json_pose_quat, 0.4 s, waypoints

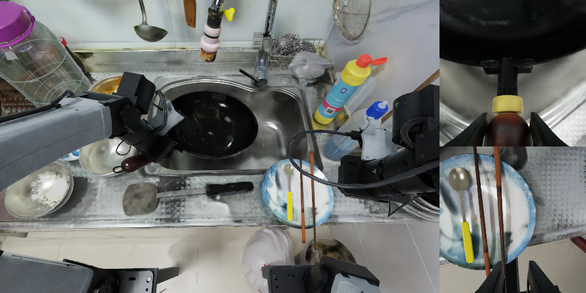R 184 -278 339, 20 -3 -98, -19 -98 0, 19. L 320 128 241, 19 -20 -96, -65 -76 2, 31. Camera 54 -16 754, 47 -1 -88, -2 -100 0
{"right": {"position": [0.184, -0.278, 0.339], "rotation": [0.008, 0.990, -0.097, 0.100], "gripper": 0.019}, "left": {"position": [0.320, 0.128, 0.241], "rotation": [0.059, 0.929, -0.342, 0.125], "gripper": 0.031}}

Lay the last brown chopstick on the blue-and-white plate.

{"right": {"position": [0.181, -0.289, 0.401], "rotation": [0.012, 0.985, -0.084, 0.151], "gripper": 0.020}, "left": {"position": [0.316, 0.126, 0.240], "rotation": [0.065, 0.929, -0.345, 0.121], "gripper": 0.000}}
